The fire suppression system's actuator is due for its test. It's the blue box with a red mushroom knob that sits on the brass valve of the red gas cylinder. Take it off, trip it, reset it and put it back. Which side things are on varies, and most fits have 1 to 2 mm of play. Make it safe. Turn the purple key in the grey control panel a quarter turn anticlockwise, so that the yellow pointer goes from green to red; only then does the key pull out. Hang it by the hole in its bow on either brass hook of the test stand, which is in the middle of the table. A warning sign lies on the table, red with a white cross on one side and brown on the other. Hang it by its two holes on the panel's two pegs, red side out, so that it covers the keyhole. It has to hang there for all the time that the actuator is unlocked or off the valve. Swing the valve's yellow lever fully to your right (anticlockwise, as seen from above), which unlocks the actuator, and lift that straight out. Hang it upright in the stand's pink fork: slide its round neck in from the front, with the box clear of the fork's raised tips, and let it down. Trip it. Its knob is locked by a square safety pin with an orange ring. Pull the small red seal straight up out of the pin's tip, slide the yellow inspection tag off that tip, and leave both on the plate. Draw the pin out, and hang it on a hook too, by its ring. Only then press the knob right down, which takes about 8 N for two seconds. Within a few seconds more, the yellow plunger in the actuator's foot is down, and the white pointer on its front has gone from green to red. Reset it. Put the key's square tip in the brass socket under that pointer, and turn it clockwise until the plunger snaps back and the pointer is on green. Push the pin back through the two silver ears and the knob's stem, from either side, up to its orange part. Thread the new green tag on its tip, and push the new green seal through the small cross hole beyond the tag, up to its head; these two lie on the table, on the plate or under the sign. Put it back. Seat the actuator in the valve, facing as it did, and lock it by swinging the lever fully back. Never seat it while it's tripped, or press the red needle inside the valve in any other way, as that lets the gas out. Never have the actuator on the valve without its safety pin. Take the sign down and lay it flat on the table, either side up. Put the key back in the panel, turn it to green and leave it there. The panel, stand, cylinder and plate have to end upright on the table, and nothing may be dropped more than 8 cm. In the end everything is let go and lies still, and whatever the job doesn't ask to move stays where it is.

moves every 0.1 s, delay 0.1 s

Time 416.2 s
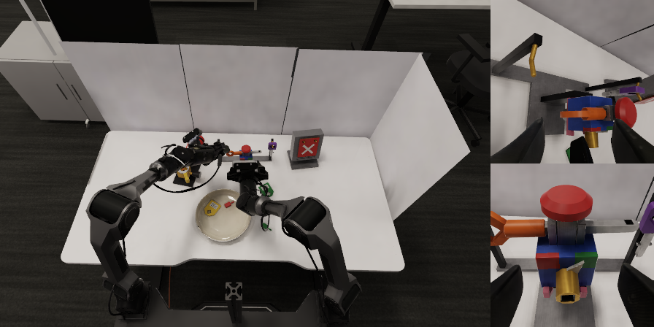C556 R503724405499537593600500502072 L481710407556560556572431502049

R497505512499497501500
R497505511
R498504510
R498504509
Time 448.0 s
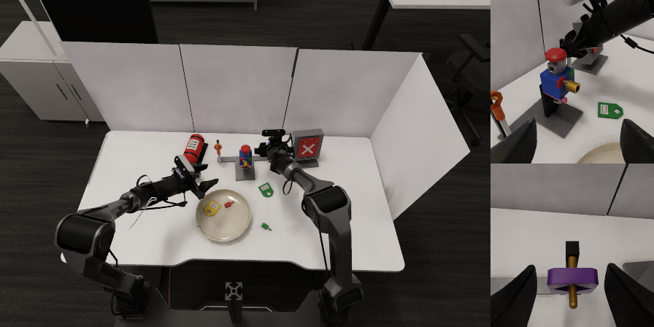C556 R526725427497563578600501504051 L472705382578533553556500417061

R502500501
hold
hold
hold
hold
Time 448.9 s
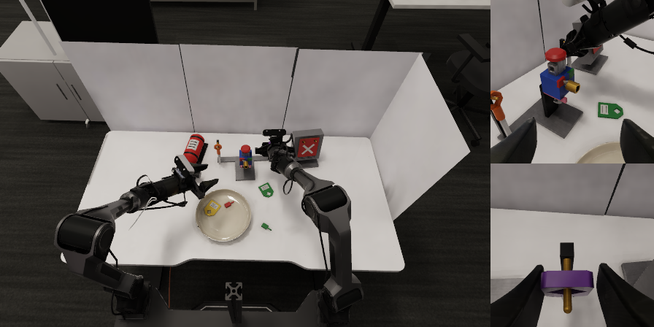C556 R527725428497563577600501503036 L472705382578533553556500417061

R500500500500500500492
R500500500500500500492
R500500500500500500492
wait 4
R499495496
R499491491
R499489484
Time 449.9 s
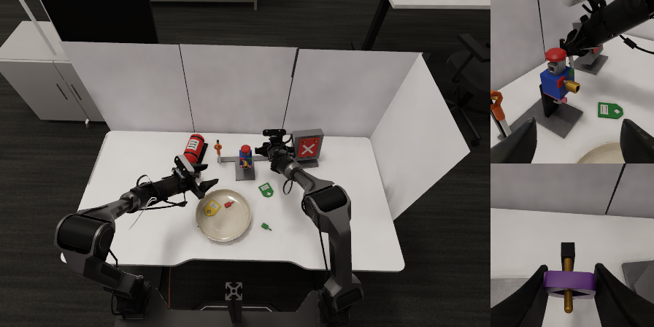C556 R527725428497563577600501503033 L472705382578533553556500417061

R500487479
R499487474500495496490
R499488471500491490490
R496491471501482481490
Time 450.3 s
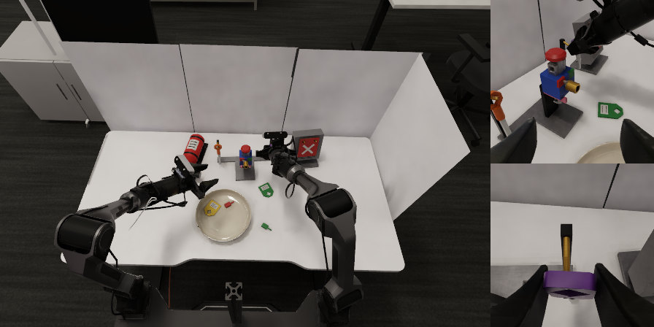C556 R528722421497564577600500505033 L472705382578533553556500417061

R494494472501476475490
R491498474502472471490
R489499475502470470490
R486501476502470471490
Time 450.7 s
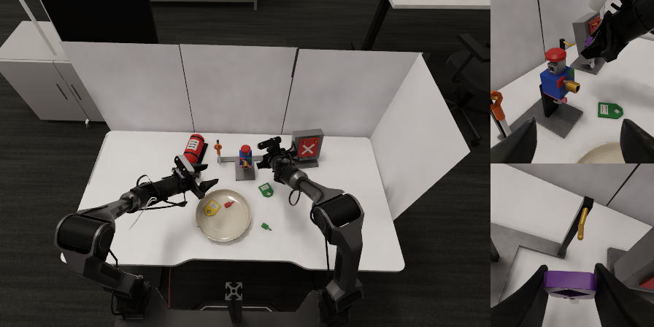C556 R527722413495566575592474528033 L472705382578533553556500417061

R484501477503468471490
R483501477503468473490
R482501477503468473490
R482501478504468473490
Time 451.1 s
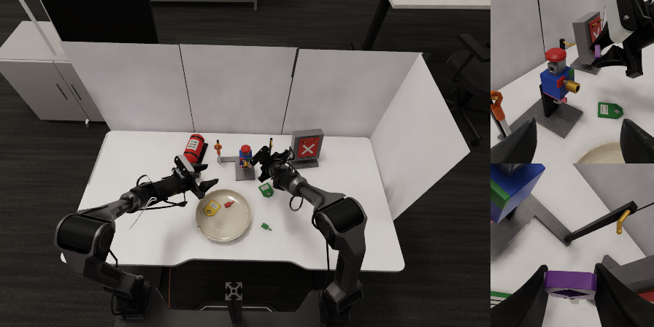C556 R524723406492568573565448556033 L472705382578533553556500417061

R482501478504468474490
R483502477504468475490
R483502477505467474490
R483502476505468474490
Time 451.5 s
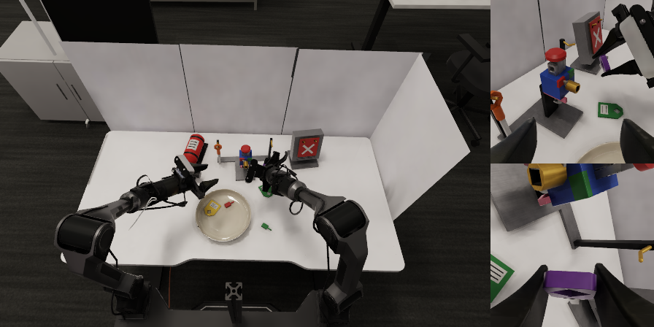C556 R520724400488570570524433570033 L472705382578533553556500417061

R483502476505468475490
R483502477506467475490
R484502477506468475490
R484503476506468476490
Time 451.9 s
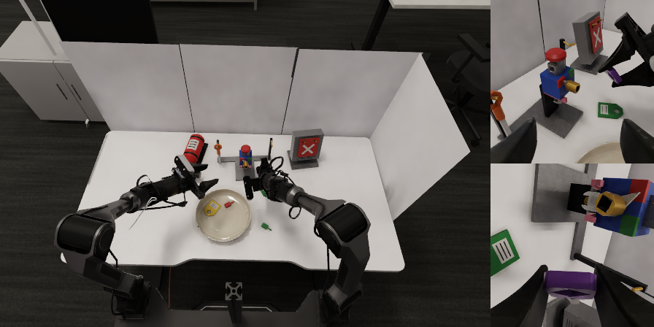C556 R515726394484572568478430568033 L472705382578533553556500417061

R484502476506467476490
R484503477507467476490
R483503477507467476490
R483503478508467478490
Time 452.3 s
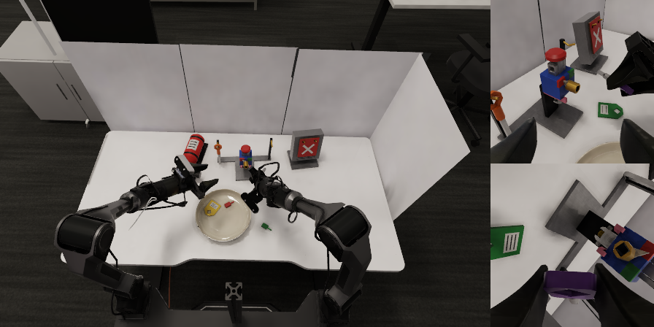C556 R511727387480573565437440549033 L472705382578533553556500417061

R483502479508466477490
R483502481509467479490
R482502483509467479490
R486501492506476486490
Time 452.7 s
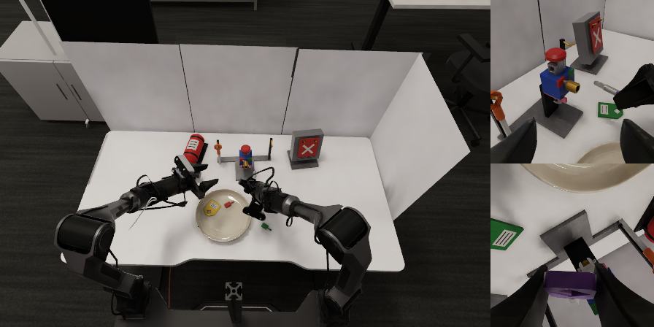C556 R507728382476574563411457518033 L472705382578533553556500417061

R490500501505483490490
R493499505502491496490
R493499507501496500490
R495501505
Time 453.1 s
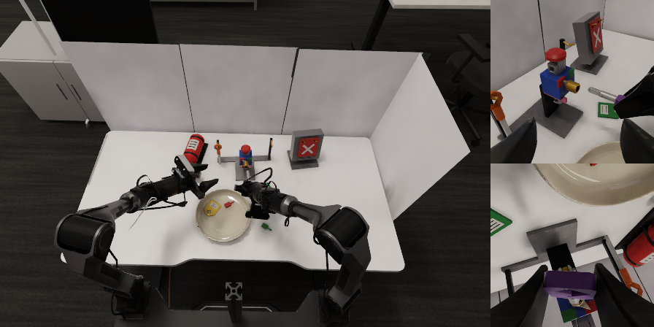C556 R504728382474574562405468498033 L472705382578533553556500417061

R496501502
R497501500
R497501500
R497501500
R497501500
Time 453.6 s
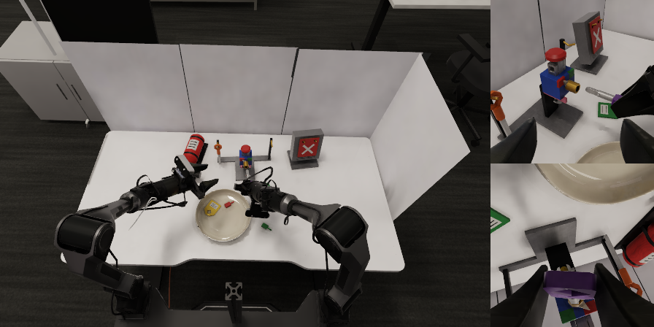C556 R504728383473574562405468498033 L472705382578533553556500417061

R498501500
hold
hold
hold
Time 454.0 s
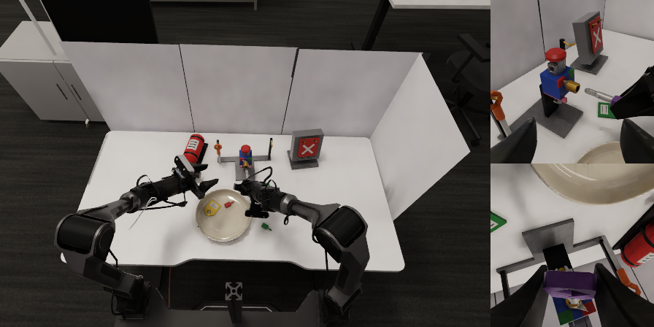C556 R503728383472574561406466498033 L472705382578533553556500417061

hold
R498500501499501498490
R495499502498502497490
R495499504498503495490
R497500503497504494490
